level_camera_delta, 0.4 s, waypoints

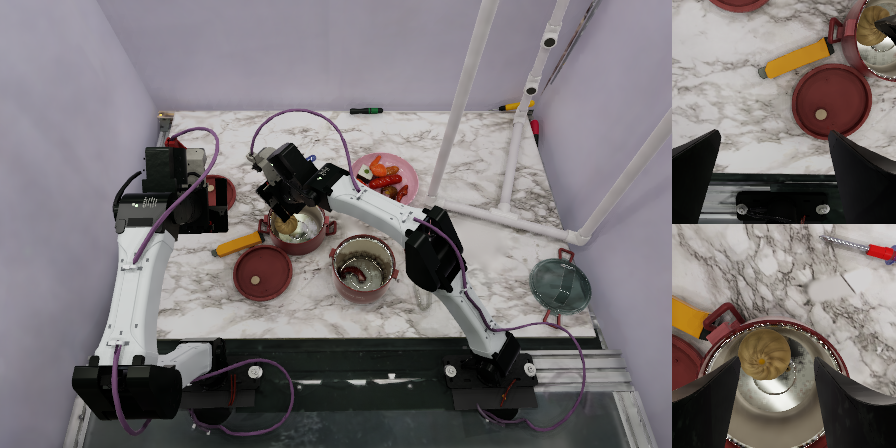R -113 877 552, -49 76 43, 62 -4 79, 61. L -265 746 424, -2 82 57, 100 0 3, 86. Camera 972, 1 87 49, 100 -1 0

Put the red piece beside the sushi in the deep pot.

R595467543483547499508 L500500500500500500500
